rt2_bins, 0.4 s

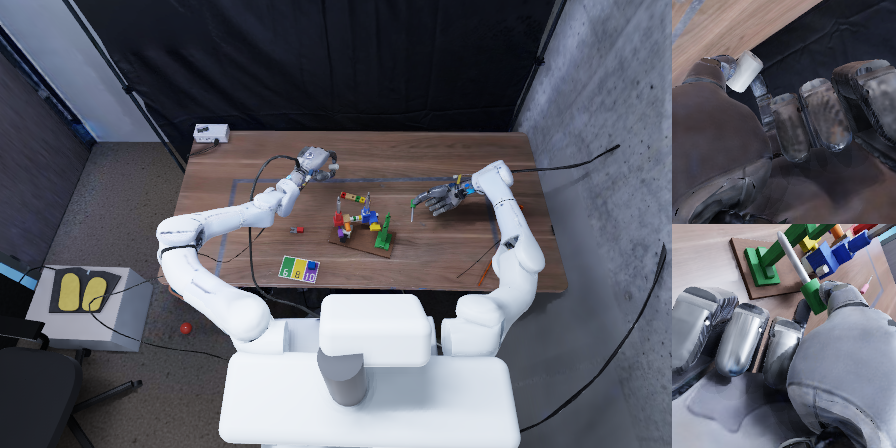R 553 -209 161, -35 93 -12, -13 8 99, 14, tips -48 -154 236, -46 -175 236, -25 -147 137, -3 -149 133, 15 -155 126. L 666 70 231, 38 -32 -87, 91 -2 41, 17, tips -68 153 225, -69 180 226, -35 153 129, -16 156 127, 5 164 120. Camera -160 41 1321, 48 2 -88, -1 -100 -2

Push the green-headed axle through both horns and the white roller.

0 142 159 132 159 142 114 255 128 128 128 128 128 128 128 128 128 128 128 128 128 128 128 120 94 151 128 108 99 255 128 128 128 128 128 128 128 128 128 128 128 128 128 128 128
